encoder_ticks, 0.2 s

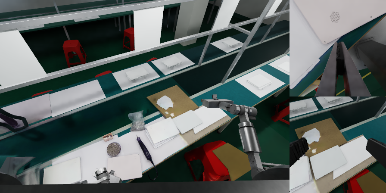R joints 108 -68 -70 -77 13 52 -10, 723 -521 374, 76 -1 -65, 0 -100 2, 96. L joints 87 96 -46 -53 7 64 -44, 250 199 69, 2 -2 -100, -34 -94 1, 0. Torso joints 408. Base. Camera 60 -2 1173, 66 -3 -75, -2 -100 2
3279,1278,1251,1173,2197,2640,1931,96,3038,3140,1519,1446,2130,2778,1543,0,408,0,0,2048

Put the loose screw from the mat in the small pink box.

3279,1278,1251,1173,2197,2640,1931,96,3005,3137,1445,1491,2161,2697,1597,0,408,0,0,2048
